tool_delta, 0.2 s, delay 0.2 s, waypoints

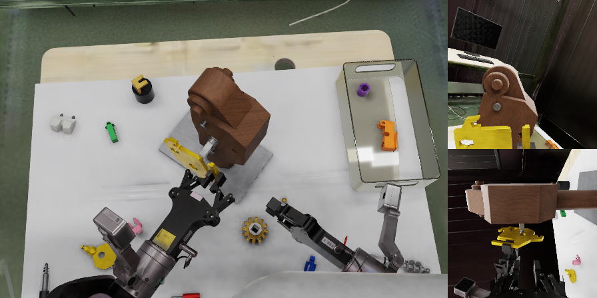R 84 765 159, -79 6 61, 3 100 -5, 20. L -14 733 200, 58 2 82, 77 -33 -54, 11. Camera 964, 0 95 32, 100 0 0

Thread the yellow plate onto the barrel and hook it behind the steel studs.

R500500500500500500501 L502501502500501500489
